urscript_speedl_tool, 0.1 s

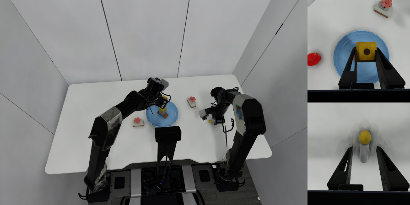R 347 859 455, 5 100 1, -5 -1 100, 43. L 42 713 508, 47 70 54, 76 -1 -65, 31. Camera 878, -1 83 56, 100 1 0

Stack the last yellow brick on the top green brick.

speedl(in_tool([0.002, -0.003, -0.005, 0.00, 0.00, 0.00]), a=5) # right
rq_move(255) # right
speedl(in_tool([0.000, 0.000, 0.000, 0.00, 0.00, 0.00]), a=5) # left
rq_move(134) # left
